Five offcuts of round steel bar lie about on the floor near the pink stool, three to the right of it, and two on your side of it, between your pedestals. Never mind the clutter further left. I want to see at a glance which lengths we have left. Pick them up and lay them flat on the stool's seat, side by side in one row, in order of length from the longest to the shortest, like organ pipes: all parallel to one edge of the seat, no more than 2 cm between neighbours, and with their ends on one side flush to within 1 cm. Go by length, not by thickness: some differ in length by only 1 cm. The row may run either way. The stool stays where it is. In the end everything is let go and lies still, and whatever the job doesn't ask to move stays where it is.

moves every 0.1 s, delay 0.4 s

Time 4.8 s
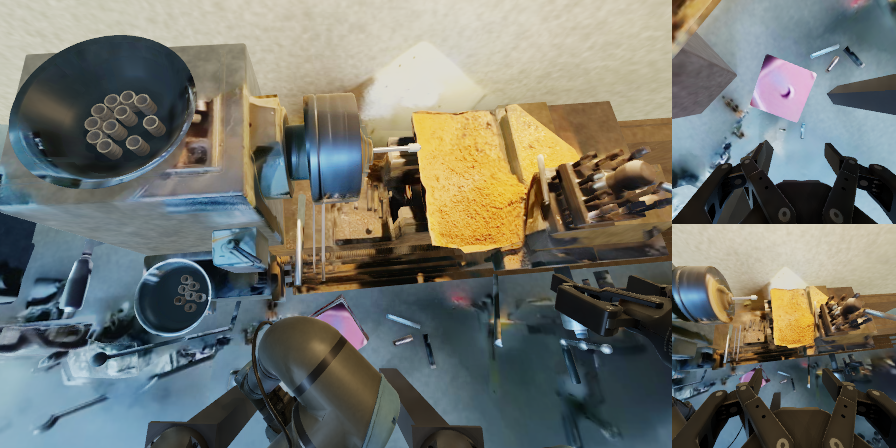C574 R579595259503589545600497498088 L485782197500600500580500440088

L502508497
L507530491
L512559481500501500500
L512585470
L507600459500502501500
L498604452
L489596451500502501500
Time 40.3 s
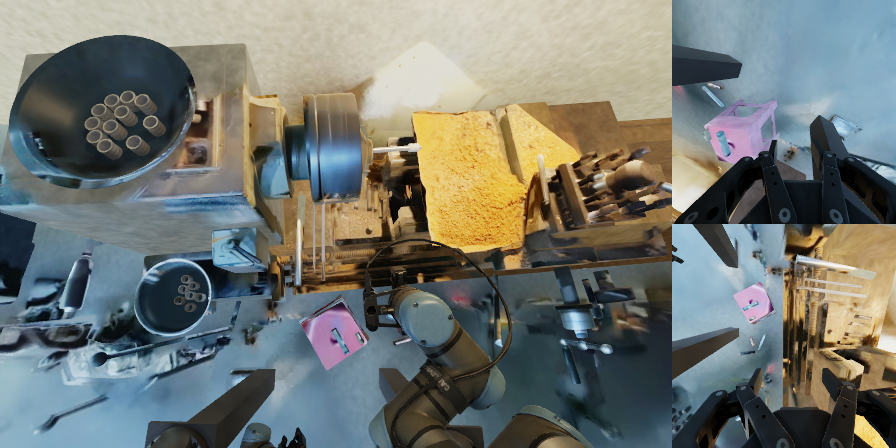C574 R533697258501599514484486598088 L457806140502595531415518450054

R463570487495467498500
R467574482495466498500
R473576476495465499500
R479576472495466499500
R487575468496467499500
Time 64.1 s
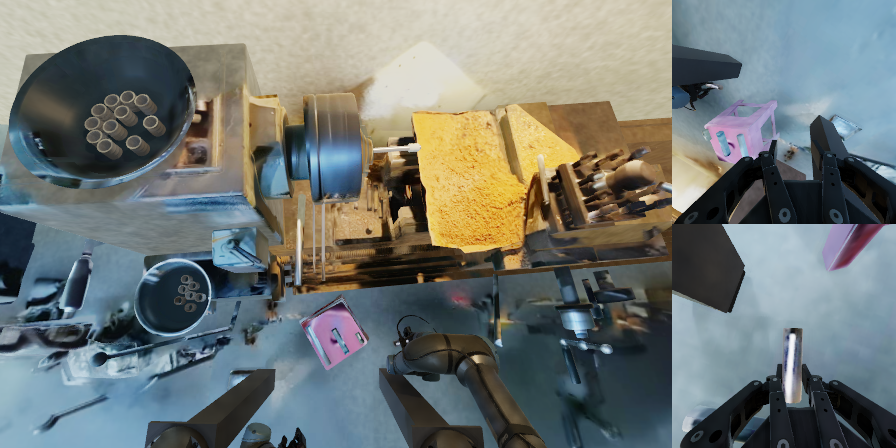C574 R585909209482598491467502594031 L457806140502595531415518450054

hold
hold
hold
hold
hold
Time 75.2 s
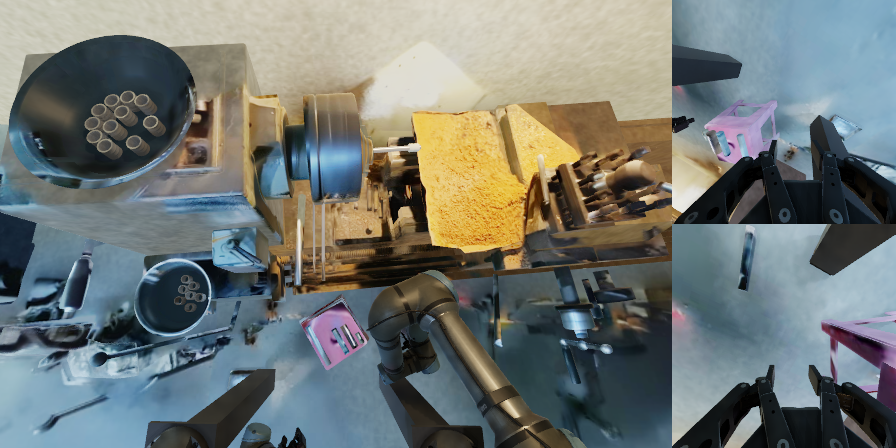C574 R567866238492599508409496458054 L457806140502595531415518450054

R531547495507503502500
R530540492507502502500
R527532490506502501500
R523525490505502501500
R518519492505502500500
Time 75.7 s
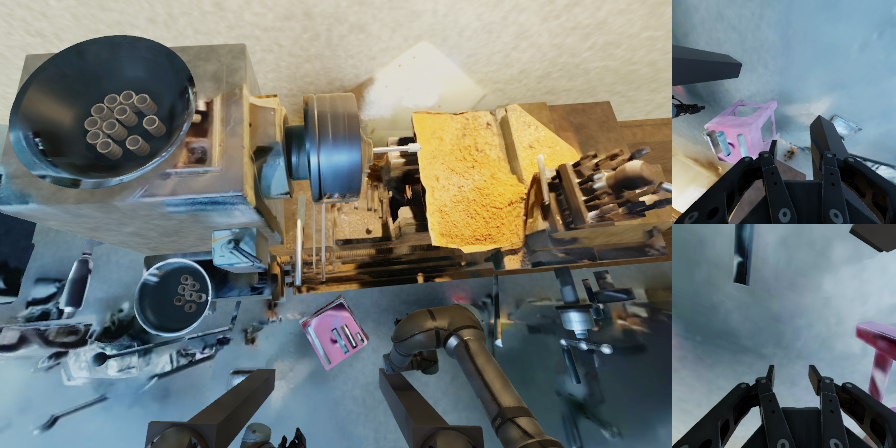C574 R581891238487597519407495463054 L457806140502595531415518450054

R514513493504501500500
R508508496
R504503499
hold
hold
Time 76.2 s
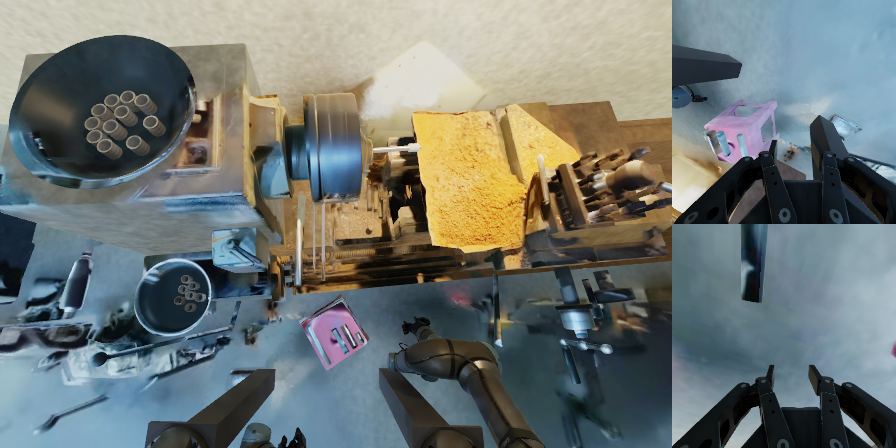C574 R591903234487595528406498465054 L457806140502595531415518450054

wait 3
R504500498
R516500488498502499500
R530500473496504499500
R541500459494506500500
R543498448494506501500
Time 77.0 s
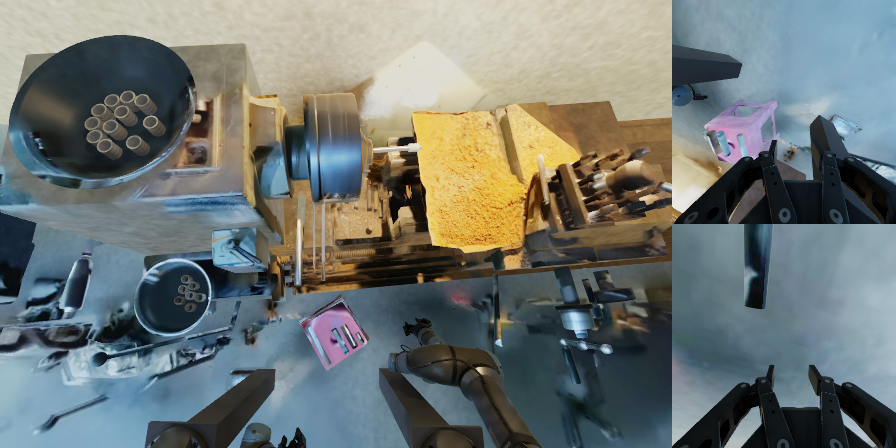C574 R592903233487595528406497465054 L457806140502595531415518450054

R540496441493507503500
R533494438494507504500
R524494443496506504500
R515494454498505504500
R508496471499503503500
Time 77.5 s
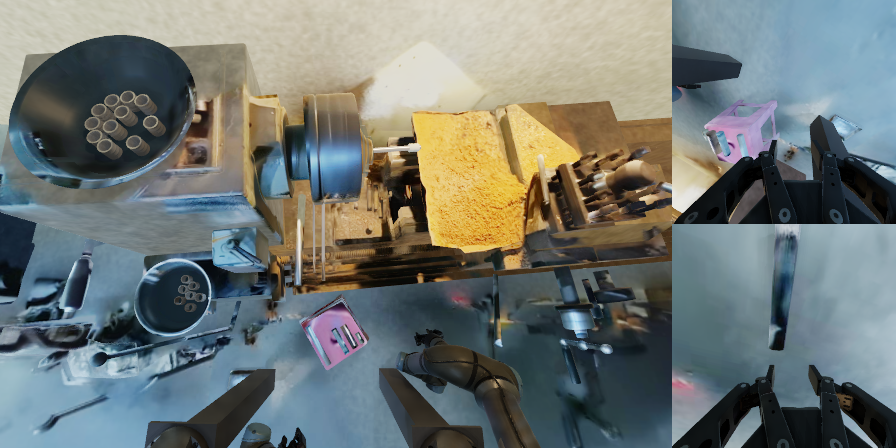C574 R609903214489597520404494473054 L457806140502595531415518450054

R504498487
R501500497
hold
hold
hold
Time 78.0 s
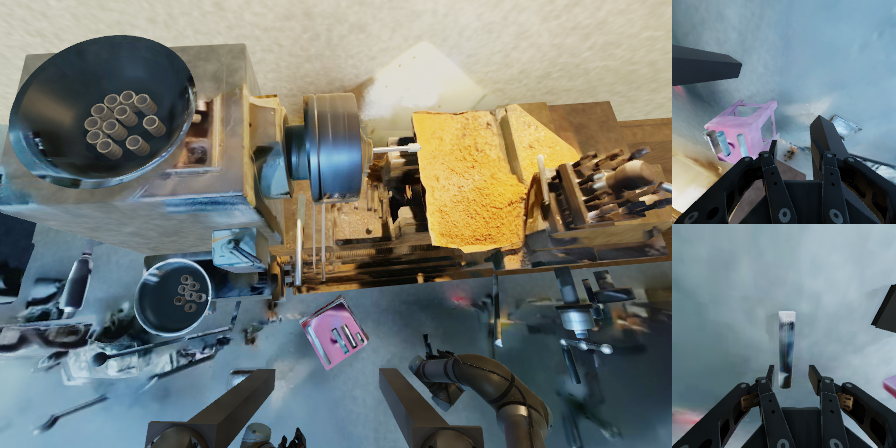C574 R616901195484597517403488480054 L457806140502595531415518450054

R500506501
R500512502
R499516502
R498514501
R498514500
R498515499
R499517498
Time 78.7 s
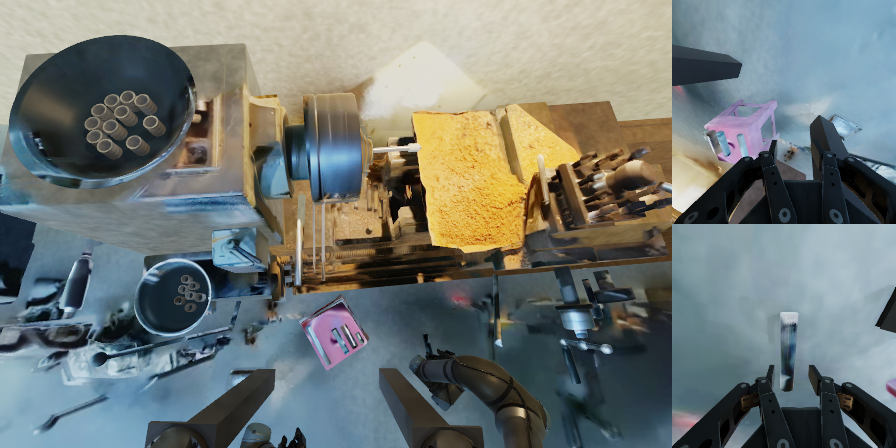C574 R616903196485597518403488480054 L457806140502595531415518450054

R499516498
R499511498
R498508499
R498508499
R499508499
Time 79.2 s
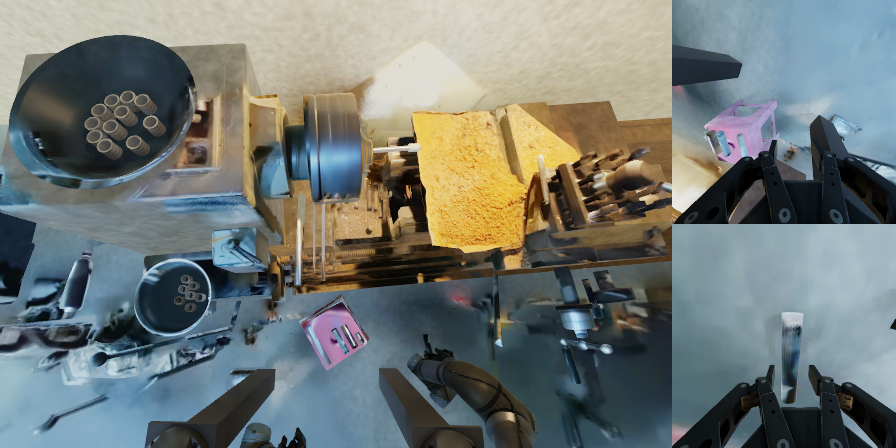C574 R616911196484597518403488480054 L457806140502595531415518450054

R499507498
R499503498500501500483
R498500498500501500483
R499497499500501500460
R500497500500500500461
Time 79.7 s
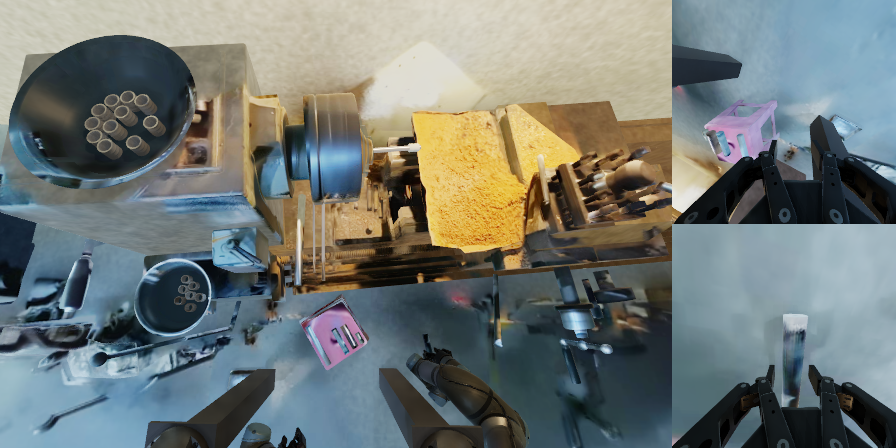C574 R616914197484597518403488480054 L457806140502595531415518450054

R501497501500500500463
R501497500500500500470
R501491501500500499470
R501486501500500499470
R501483501
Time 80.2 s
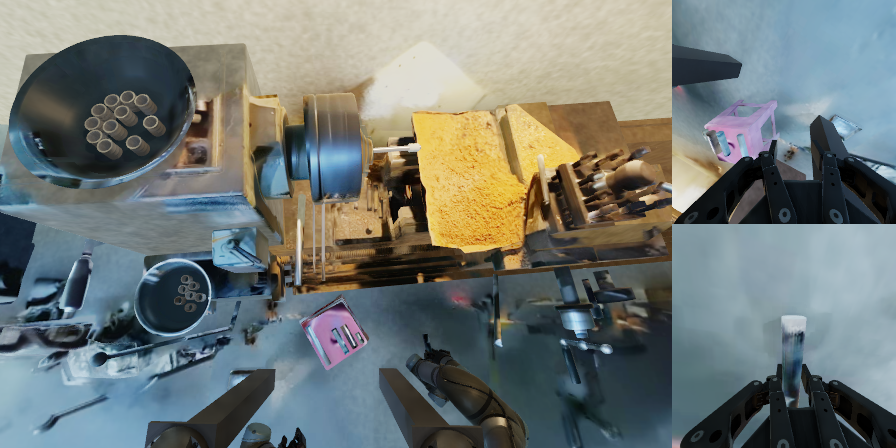C574 R616914196484597518403488481031 L457806140502595531415518450054

R502483502
R501483501
R501488501
R501495501
R501499501
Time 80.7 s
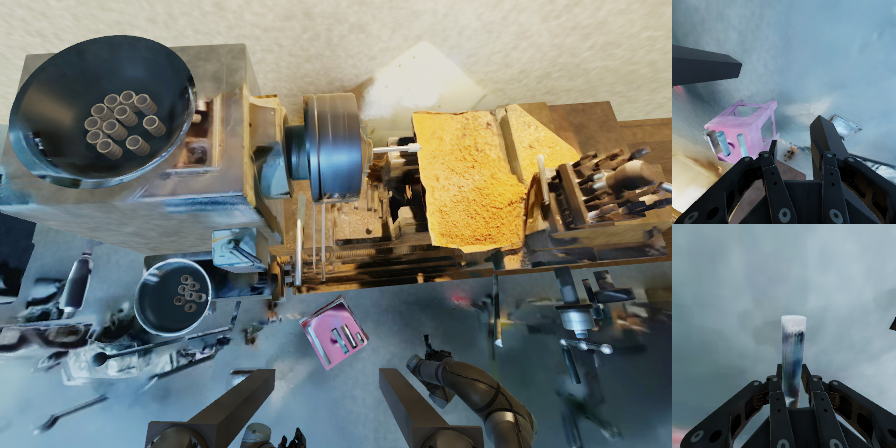C574 R616908196485597517402488481031 L457806140502595531415518450054

R501500501
hold
hold
hold
hold
R498500505
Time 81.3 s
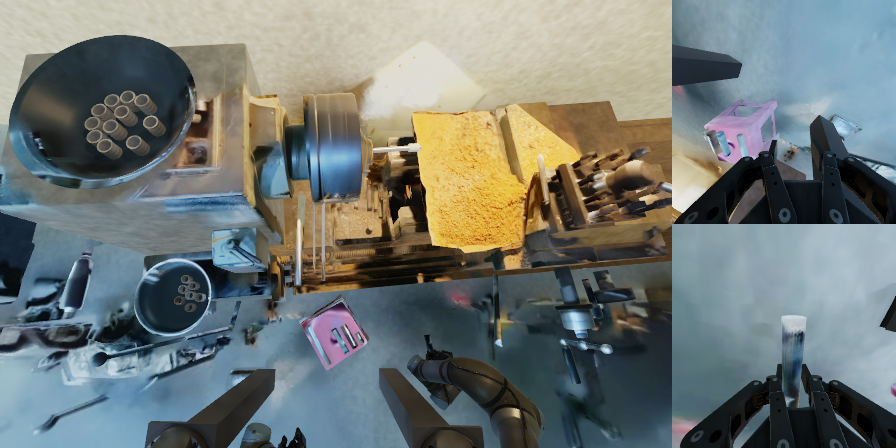C574 R616906196485597517402488481031 L457806140502595531415518450054

R492500517500498500490
R481501534501497501490
R469501547502495501490
R457501554502495502490
R449500553502494502490
R444500548502494503490
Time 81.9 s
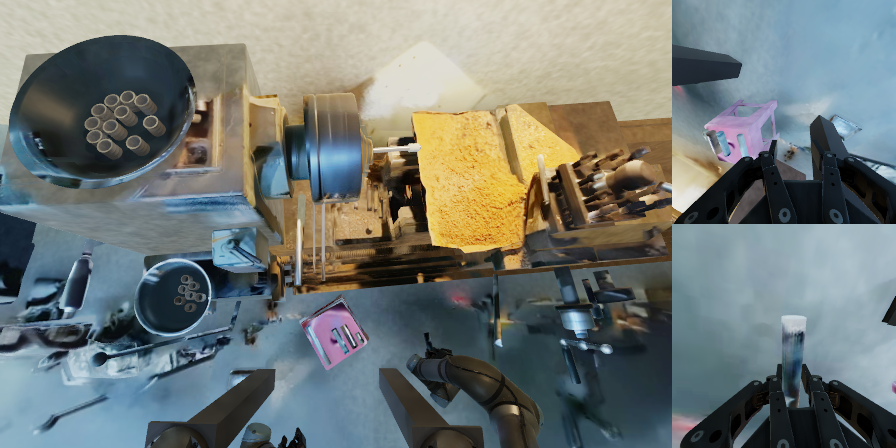C574 R613906202485597517403488479031 L457806140502595531415518450054

R445499538502494503490
R452499527501496503490
R468499515501497502490
R486500506
R497500501
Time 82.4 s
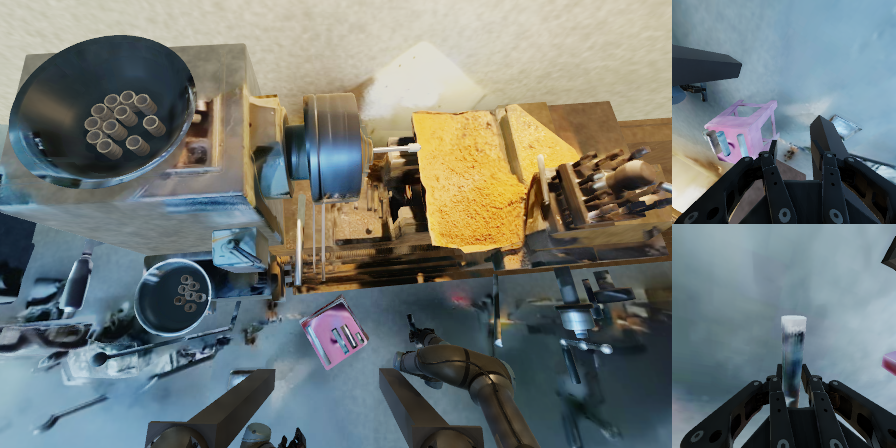C574 R591906225479596519406485470031 L457806140502595531415518450054

hold
hold
hold
R498498500
R495495503
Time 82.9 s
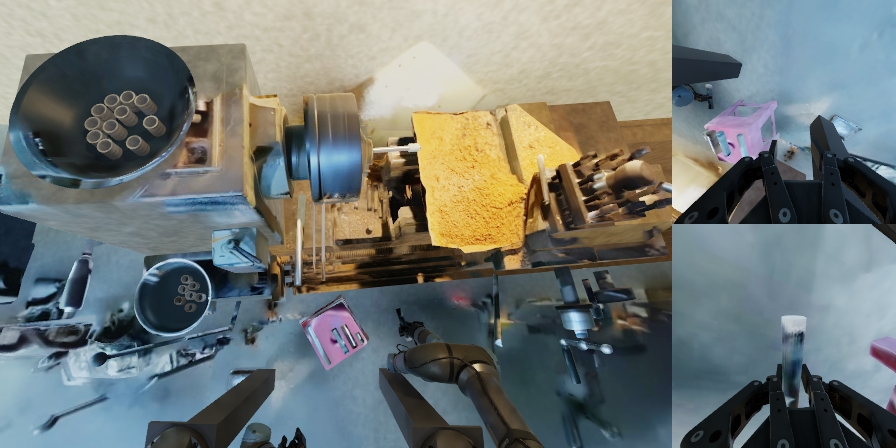C574 R583905229477595519407484468031 L457806140502595531415518450054

R490489508499499500490
R485481515
R480473518498498500490
R475466520499498499490
R470459521499497499490
R465452519499497499490
R462445517498497499490
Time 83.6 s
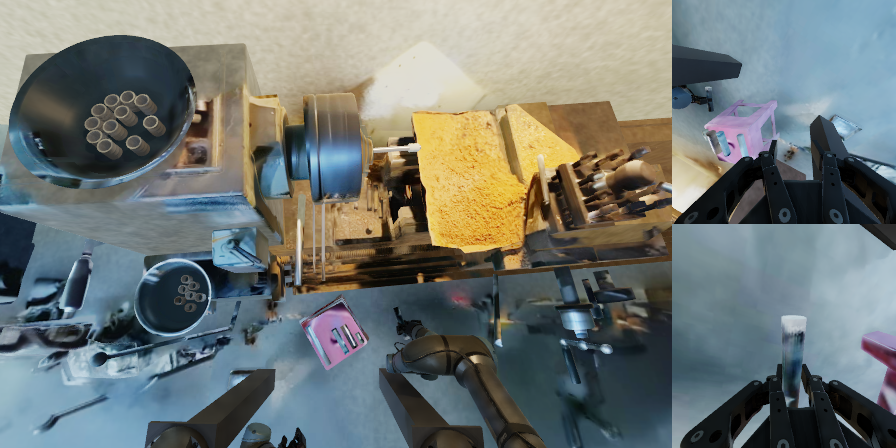C574 R577899232477596518407483467031 L457806140502595531415518450054

R460440515499497499490
R459435511500497499490
R459432507500497499490
R460430504500497499490
R463432502
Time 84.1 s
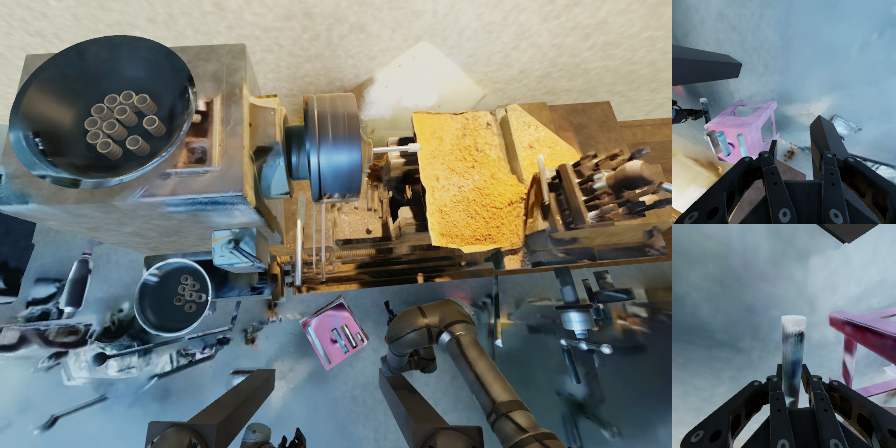C574 R561877239478596514409484463031 L457806140502595531415518450054

R467436499500498499490
R472442497500498499490
R477450497
R483462497500499500490
R489476498
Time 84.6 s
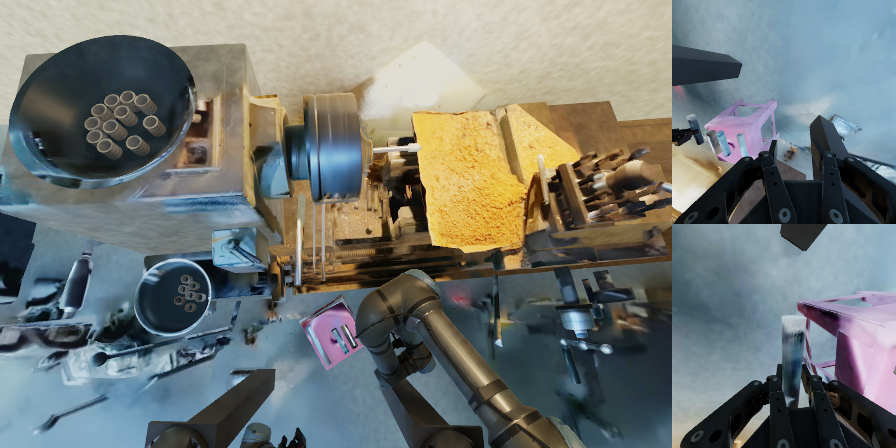C574 R544846240478597513410485459031 L457806140502595531415518450054

R495490500
R498497501
hold
hold
hold
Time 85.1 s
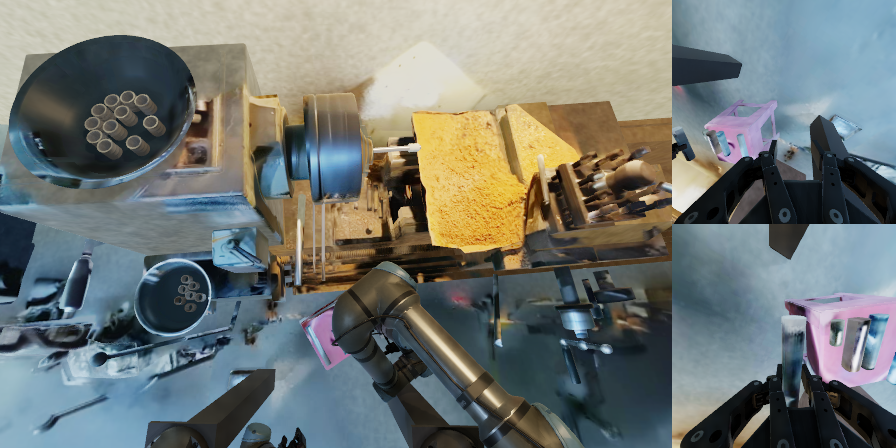C574 R537831238479597512411486458031 L457806140502595531415518450054

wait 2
R496499500
R485499499500498500490
R468497496500497499490
R453496491499496499490
R441494485499496498490
R435494478500496499490
R431493471501496499490
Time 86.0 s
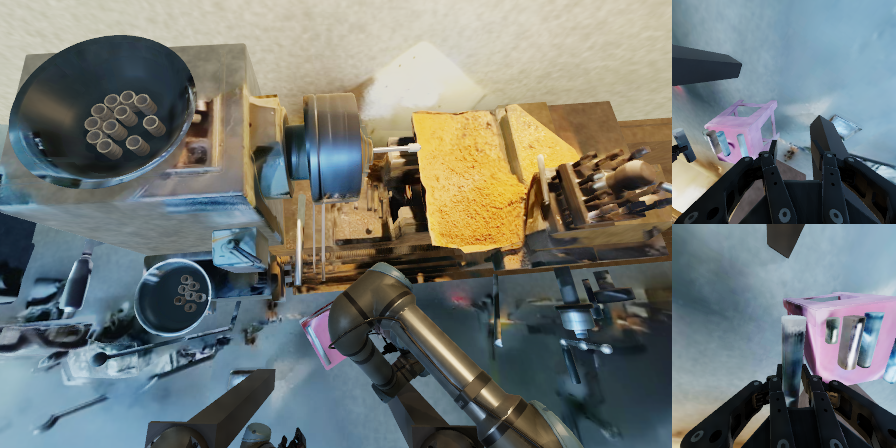C574 R532830238479597512411486456031 L457806140502595531415518450054

R434493465501496499490
R440492462501496499490
R450493463501496500490
R462495468501497500490
R477497479
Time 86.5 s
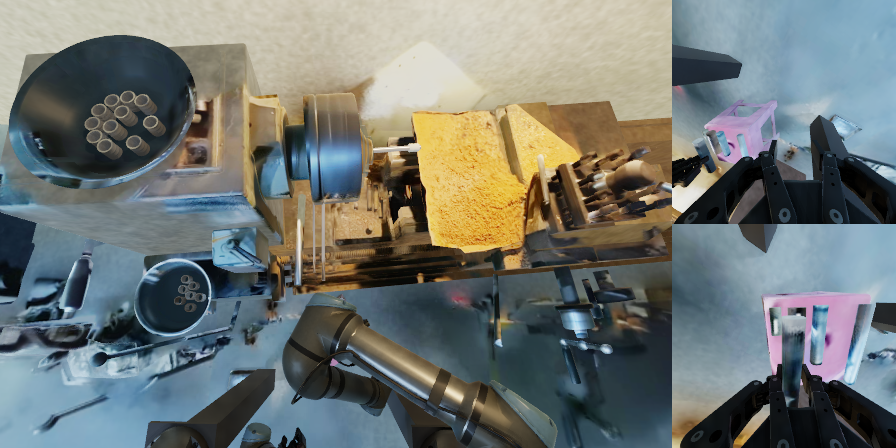C574 R503827227480597510414488450031 L457806140502595531415518450054

R490498490
R499500498
hold
hold
hold
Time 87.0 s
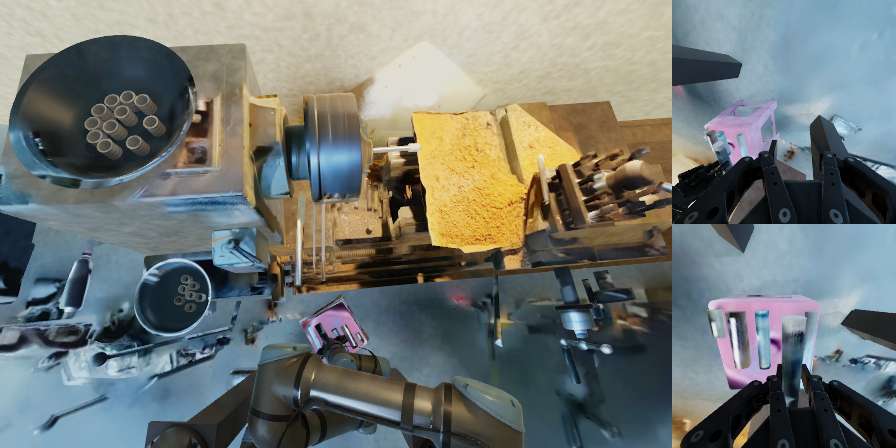C574 R487825215480597511416488447031 L457806140502595531415518450054

R501506500
R501512500
R502517501
R502512501
R502512500
R501513499
R501517499
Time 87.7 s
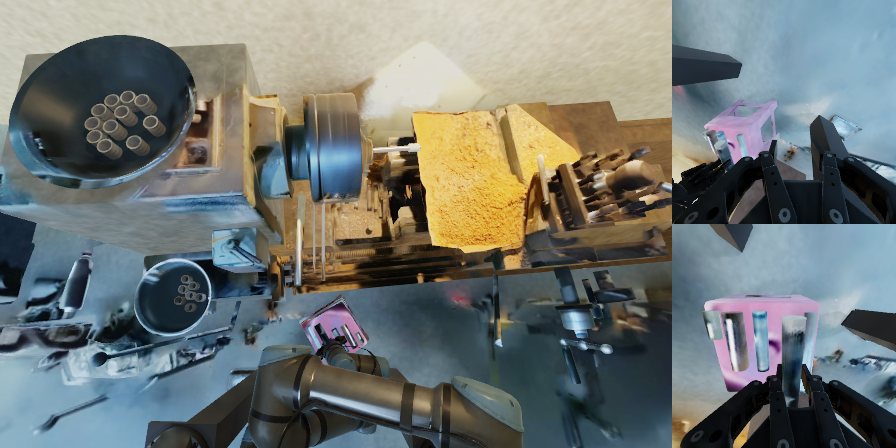C574 R487828214480597511416488447031 L457806140502595531415518450054

R501515500
R501512500
R501509500
R502506500
R502505500
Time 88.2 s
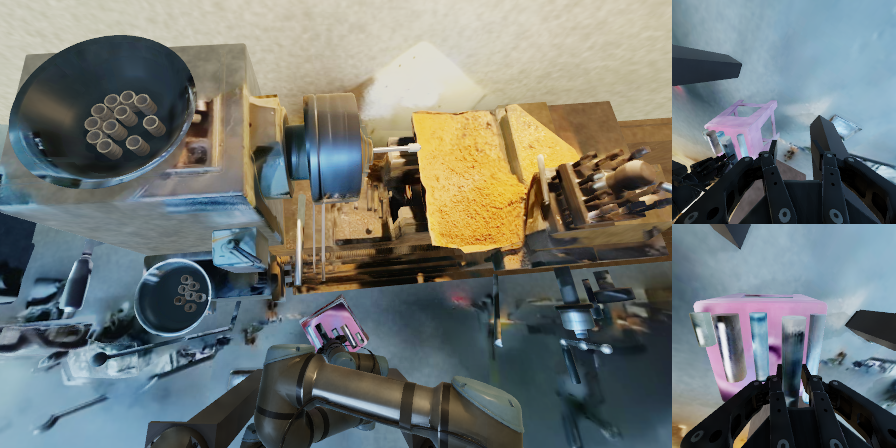C574 R487834215480597511416488447031 L457806140502595531415518450054

R502503500
R501502500
R501501500500499500514
R501501500500499500506
R501500499500500500506
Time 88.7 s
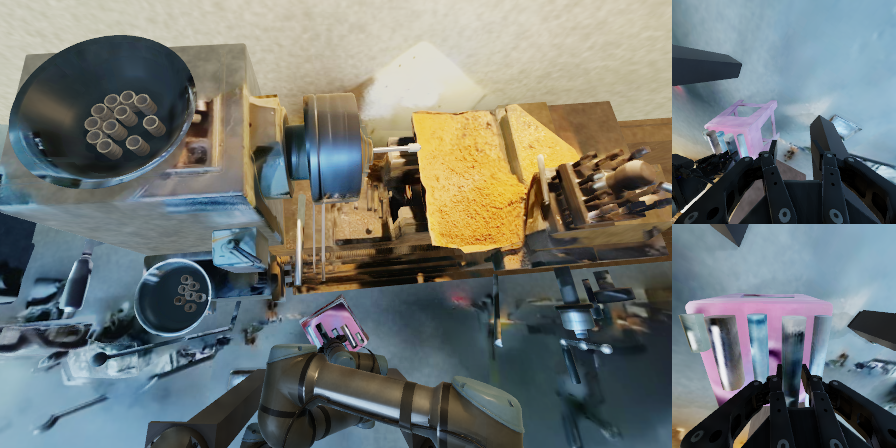C574 R487837215480597511416488447031 L457806140502595531415518450054

hold
R501494500
R502489501
R501484501
R500483500
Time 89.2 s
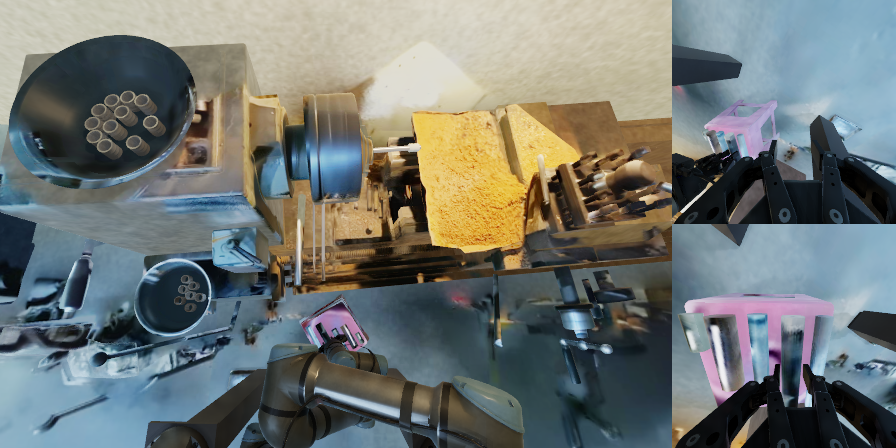C574 R487837215480597511416488447036 L457806140502595531415518450054

R499483500
R499483500
R499483500
R499483500
R499486500
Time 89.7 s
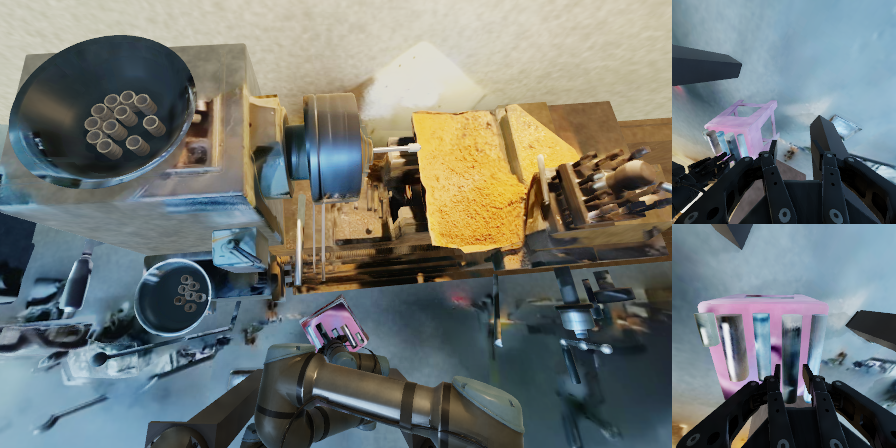C574 R488832215480597511416489447036 L457806140502595531415518450054

R499489500
R499492500500500500517
R499493500500500500517
R499496500500500500517
R500498499500500500505
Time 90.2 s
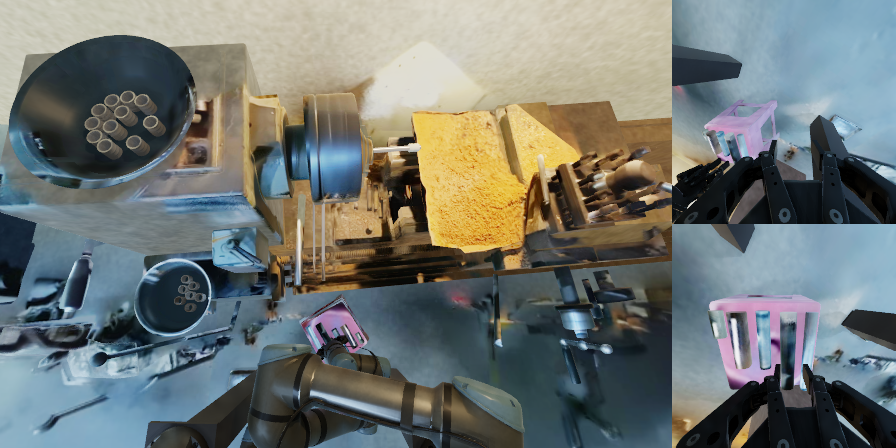C574 R488824215480597511416489447036 L457806140502595531415518450054

hold
hold
hold
hold
R500495502499500498500
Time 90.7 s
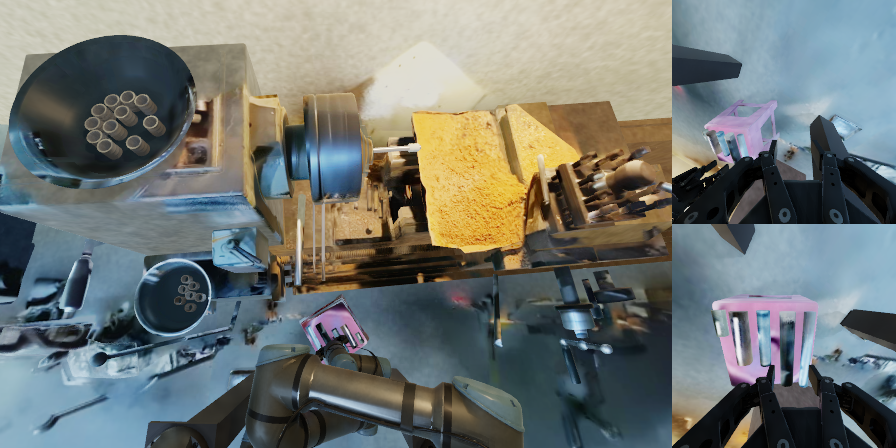C574 R488823215480597511416489447054 L457806140502595531415518450054

R501483508496499494500
R506466513492499488500
R512453516489499486500
R517450513488500487500
R515462509491500491500
R508481504496500496500
R502495501
hold
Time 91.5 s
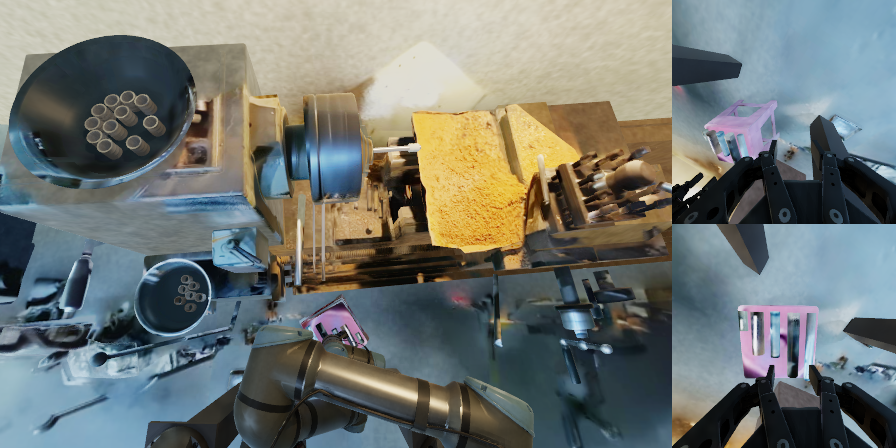C574 R492808220496600499415496447054 L457806140502595531415518450054

hold
hold
hold
hold
hold
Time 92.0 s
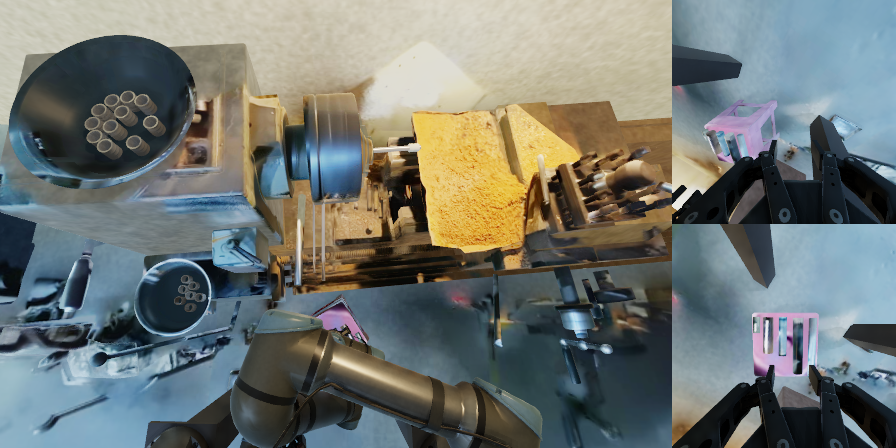C574 R494803221500600495415497447054 L457806140502595531415518450054

hold
hold
hold
hold
hold
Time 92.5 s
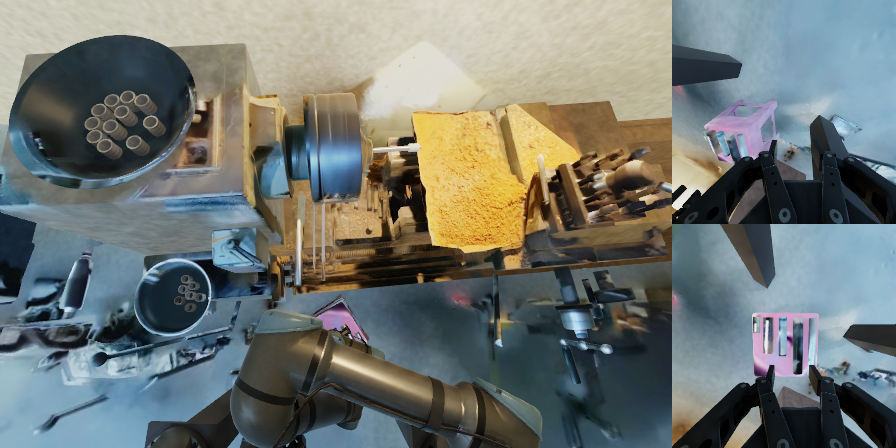C574 R494803221500600495415497447054 L457806140502595531415518450054

hold
hold
hold
hold
hold
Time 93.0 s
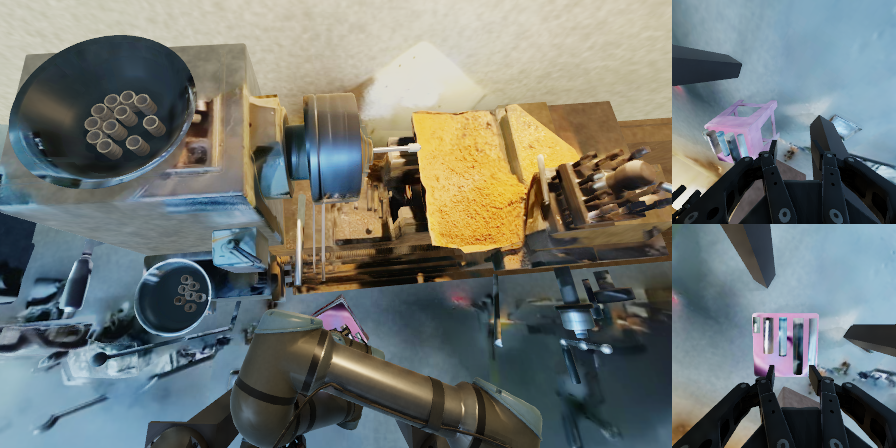C574 R494803221500600495415497447054 L457806140502595531415518450054

done
